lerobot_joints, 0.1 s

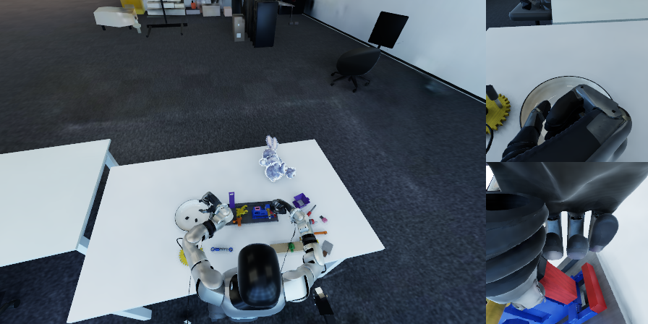R joints -33 -47 24 25 13 1 32, 378 -135 62, -6 90 -43, -100 -5 3, 18, tips 7 -81 133, 6 -112 132, 13 -77 86, 27 -80 86, 39 -82 70. L joints -68 40 -80 14 86 20 -84, 378 225 117, -10 90 -41, 99 10 -2, 42, tips 6 66 136, 2 121 134, 10 78 85, 25 81 82, 38 84 71. Camera -129 50 1011, 66 -4 -75, -4 -100 2
{"right_j1.pos": -33.3, "right_j2.pos": -46.6, "right_j3.pos": 23.6, "right_j4.pos": 25.1, "right_j5.pos": 12.6, "right_j6.pos": 0.8, "right_j7.pos": 31.8, "right_grip.pos": 21, "right_thumb_x.pos": 7.1, "right_thumb_y.pos": -81.2, "right_thumb_z.pos": 133.2, "right_index_x.pos": 6.3, "right_index_y.pos": -112.0, "right_index_z.pos": 131.8, "right_middle_x.pos": 12.9, "right_middle_y.pos": -76.6, "right_middle_z.pos": 86.4, "right_ring_x.pos": 27.5, "right_ring_y.pos": -79.5, "right_ring_z.pos": 86.2, "right_little_x.pos": 39.4, "right_little_y.pos": -82.3, "right_little_z.pos": 70.1, "left_j1.pos": -67.6, "left_j2.pos": 40.0, "left_j3.pos": -79.5, "left_j4.pos": 14.0, "left_j5.pos": 85.6, "left_j6.pos": 20.3, "left_j7.pos": -84.3, "left_grip.pos": 51, "left_thumb_x.pos": 6.0, "left_thumb_y.pos": 65.9, "left_thumb_z.pos": 136.4, "left_index_x.pos": 2.2, "left_index_y.pos": 120.9, "left_index_z.pos": 134.5, "left_middle_x.pos": 10.3, "left_middle_y.pos": 78.0, "left_middle_z.pos": 85.5, "left_ring_x.pos": 24.6, "left_ring_y.pos": 80.7, "left_ring_z.pos": 81.6, "left_little_x.pos": 38.2, "left_little_y.pos": 84.0, "left_little_z.pos": 70.8}

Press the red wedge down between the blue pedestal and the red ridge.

{"right_j1.pos": -34.2, "right_j2.pos": -48.4, "right_j3.pos": 24.8, "right_j4.pos": 22.4, "right_j5.pos": 10.1, "right_j6.pos": 3.6, "right_j7.pos": 30.9, "right_grip.pos": 0, "right_thumb_x.pos": 7.1, "right_thumb_y.pos": -80.9, "right_thumb_z.pos": 133.3, "right_index_x.pos": 6.3, "right_index_y.pos": -112.0, "right_index_z.pos": 131.8, "right_middle_x.pos": 12.9, "right_middle_y.pos": -76.6, "right_middle_z.pos": 86.3, "right_ring_x.pos": 27.5, "right_ring_y.pos": -79.5, "right_ring_z.pos": 86.3, "right_little_x.pos": 39.4, "right_little_y.pos": -82.3, "right_little_z.pos": 70.1, "left_j1.pos": -67.6, "left_j2.pos": 40.0, "left_j3.pos": -79.5, "left_j4.pos": 14.0, "left_j5.pos": 85.6, "left_j6.pos": 20.3, "left_j7.pos": -84.3, "left_grip.pos": 55, "left_thumb_x.pos": 6.2, "left_thumb_y.pos": 66.5, "left_thumb_z.pos": 136.2, "left_index_x.pos": 2.3, "left_index_y.pos": 120.3, "left_index_z.pos": 134.4, "left_middle_x.pos": 10.2, "left_middle_y.pos": 78.0, "left_middle_z.pos": 85.4, "left_ring_x.pos": 24.6, "left_ring_y.pos": 80.7, "left_ring_z.pos": 81.6, "left_little_x.pos": 38.2, "left_little_y.pos": 84.0, "left_little_z.pos": 70.8}
